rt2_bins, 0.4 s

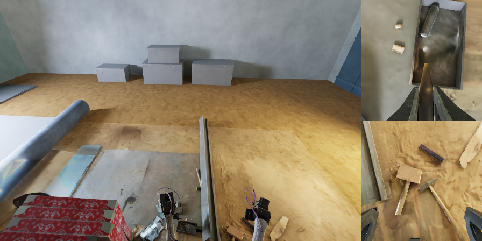R 277 -270 431, 46 0 -89, 0 -100 0, 90. L 288 291 105, 7 -56 -83, -96 -25 9, 14. Camera -512 7 1625, 81 26 -53, 30 -95 0

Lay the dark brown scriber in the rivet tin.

0 128 128 128 128 128 128 0 106 96 103 131 128 88 235
